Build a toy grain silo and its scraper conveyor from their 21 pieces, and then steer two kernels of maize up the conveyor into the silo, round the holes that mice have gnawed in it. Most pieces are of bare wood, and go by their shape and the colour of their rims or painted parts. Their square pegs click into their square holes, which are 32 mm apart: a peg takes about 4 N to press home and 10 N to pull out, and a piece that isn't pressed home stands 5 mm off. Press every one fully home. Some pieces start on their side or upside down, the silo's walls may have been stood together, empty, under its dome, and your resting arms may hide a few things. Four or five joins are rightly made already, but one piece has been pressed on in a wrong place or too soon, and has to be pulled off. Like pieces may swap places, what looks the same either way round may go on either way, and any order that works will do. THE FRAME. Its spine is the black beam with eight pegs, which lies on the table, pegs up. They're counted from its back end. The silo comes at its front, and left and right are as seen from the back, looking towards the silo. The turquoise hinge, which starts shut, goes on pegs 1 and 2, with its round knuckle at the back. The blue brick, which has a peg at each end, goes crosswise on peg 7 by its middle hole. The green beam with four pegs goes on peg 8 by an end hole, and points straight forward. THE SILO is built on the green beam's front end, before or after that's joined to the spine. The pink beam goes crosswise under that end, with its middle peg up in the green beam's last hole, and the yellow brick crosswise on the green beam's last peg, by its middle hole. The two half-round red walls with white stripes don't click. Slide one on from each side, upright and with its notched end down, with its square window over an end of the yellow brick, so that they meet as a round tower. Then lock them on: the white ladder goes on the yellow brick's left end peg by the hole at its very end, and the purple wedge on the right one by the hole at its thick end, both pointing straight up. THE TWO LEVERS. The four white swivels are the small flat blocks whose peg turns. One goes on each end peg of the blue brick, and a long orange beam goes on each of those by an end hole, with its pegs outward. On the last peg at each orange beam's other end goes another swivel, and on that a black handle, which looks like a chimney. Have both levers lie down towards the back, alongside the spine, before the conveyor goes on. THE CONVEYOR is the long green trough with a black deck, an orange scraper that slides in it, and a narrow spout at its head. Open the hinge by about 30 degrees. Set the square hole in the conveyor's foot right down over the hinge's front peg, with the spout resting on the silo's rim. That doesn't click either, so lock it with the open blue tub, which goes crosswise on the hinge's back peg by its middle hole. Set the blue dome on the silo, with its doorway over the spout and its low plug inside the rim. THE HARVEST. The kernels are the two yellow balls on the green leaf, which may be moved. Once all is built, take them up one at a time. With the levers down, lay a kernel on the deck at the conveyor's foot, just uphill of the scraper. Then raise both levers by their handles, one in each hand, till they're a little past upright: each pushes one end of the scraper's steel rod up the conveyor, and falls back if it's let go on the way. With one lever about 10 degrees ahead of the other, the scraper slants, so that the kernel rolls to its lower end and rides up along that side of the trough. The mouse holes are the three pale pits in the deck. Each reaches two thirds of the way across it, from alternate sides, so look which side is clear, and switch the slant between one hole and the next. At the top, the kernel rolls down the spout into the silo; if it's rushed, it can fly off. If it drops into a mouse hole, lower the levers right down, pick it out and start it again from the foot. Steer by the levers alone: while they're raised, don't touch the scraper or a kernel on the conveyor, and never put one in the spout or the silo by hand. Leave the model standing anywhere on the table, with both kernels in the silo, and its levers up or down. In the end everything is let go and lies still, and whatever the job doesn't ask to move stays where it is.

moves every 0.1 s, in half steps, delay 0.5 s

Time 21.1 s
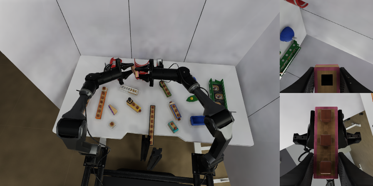C560 R500667378403516519507591460031 L495675390584516552492409540031

R500506502 L504502498500502500525
R500506502 L504502496500502500525
R500506500 L504502496500502500521
R502494498
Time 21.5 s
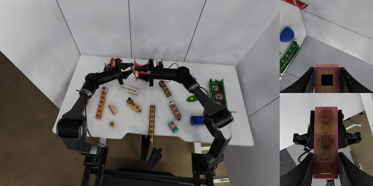C560 R499667378403516518507591460031 L495675391584516552492409540032

R502486494
R502488494
R502488496
R502490496
R502490496
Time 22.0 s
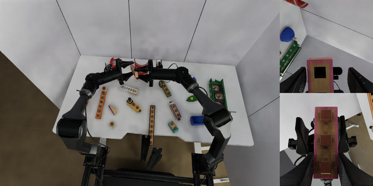C560 R499670379403518518509591459031 L495675390584516552493409540054

R500492498 L481496491
L463492481
L448490470
L441488466
R513518511509502491490 L460490475
R526536522519504483490 L479494485
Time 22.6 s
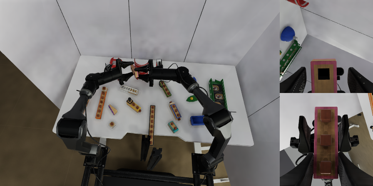C560 R499669378403517519508591460031 L495675389584516551493409540054

R551572541536506465490 L494498494
R574600555549506450490
R595620564558504438490
R607626565563500431490
